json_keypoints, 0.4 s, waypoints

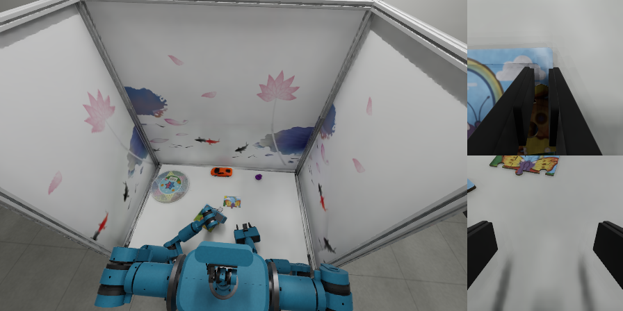R 374 -73 59, 76 19 -63, 25 -97 1, 72. L 441 90 26, 31 -18 -93, -51 -86 -1, 10. Camera -83 -29 1294, 65 4 -76, 8 -100 1
{"right": {"points": [283.0, -95.6, 134.6, 362.4, -28.3, 59.1, 385.1, -117.5, 59.7]}, "left": {"points": [403.8, 111.4, 137.7, 433.7, 77.4, 25.6, 449.0, 103.5, 25.8]}}

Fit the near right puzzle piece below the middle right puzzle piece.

{"right": {"points": [283.0, -96.0, 134.5, 362.3, -28.5, 59.2, 385.1, -117.6, 59.5]}, "left": {"points": [406.1, 105.5, 137.7, 437.5, 73.6, 25.6, 450.1, 95.6, 25.8]}}
